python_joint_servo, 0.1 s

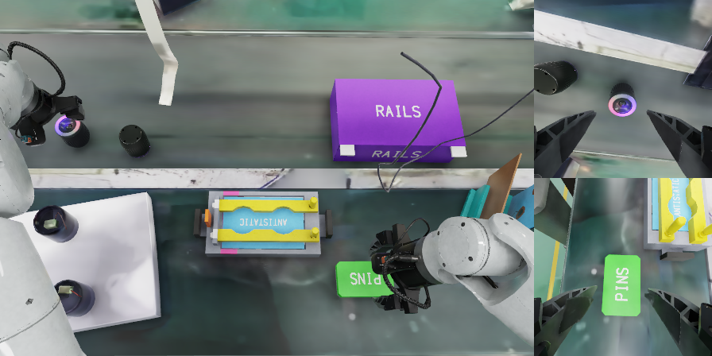R joints 5 8 -17 -139 21 32 64, 222 -215 78, -1 34 -94, 100 2 0, 78. L joints 144 74 -68 -67 14 -38 22, 533 441 106, 25 5 -97, -20 98 0, 78. Camera 96 -2 859, 38 0 -92, 1 -100 1
right.servo_j([0.081, 0.144, -0.302, -2.429, 0.363, 0.560, 1.122])
right.gripper.move(0.078)
left.servo_j([2.521, 1.296, -1.178, -1.166, 0.247, -0.667, 0.378])
left.gripper.move(0.078)

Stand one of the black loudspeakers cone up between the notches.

right.gripper.move(0.079)
left.servo_j([2.547, 1.293, -1.181, -1.152, 0.242, -0.657, 0.374])
